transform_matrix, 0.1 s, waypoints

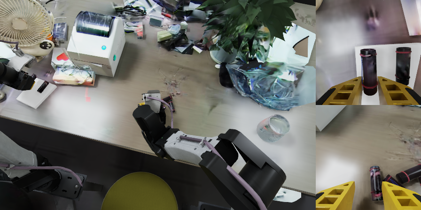R 332 46 38, 81 28 -52, 31 -95 -3, 34. L 309 524 46, 27 -4 -96, -19 -98 -2, 17. Camera 24 -7 698, 43 3 -90, 20 -98 7
right matrix: 0.506 0.308 0.806 0.332 0.140 -0.951 0.275 0.046 0.851 -0.026 -0.525 0.038; gripper: 0.034
left matrix: 0.943 -0.192 0.273 0.309 -0.189 -0.981 -0.037 0.524 0.275 -0.016 -0.961 0.046; gripper: 0.017

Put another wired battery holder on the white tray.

right matrix: 0.537 0.307 0.786 0.326 0.178 -0.952 0.250 0.036 0.825 0.006 -0.566 0.014; gripper: 0.035
left matrix: 0.949 -0.193 0.249 0.310 -0.189 -0.981 -0.039 0.523 0.252 -0.010 -0.968 0.033; gripper: 0.004
